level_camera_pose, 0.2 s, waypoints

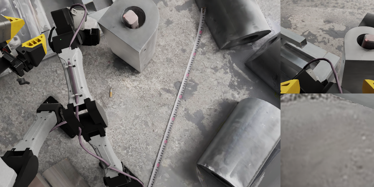R -233 832 339, 2 87 50, 100 0 -5, 84. L -248 451 188, 53 36 77, 82 0 -57, 57. Camera 915, 0 99 11, 100 0 0
R442708335502587550600500495084 L438613297553536577582500443057

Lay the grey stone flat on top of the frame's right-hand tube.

R442710335502587549600500495043
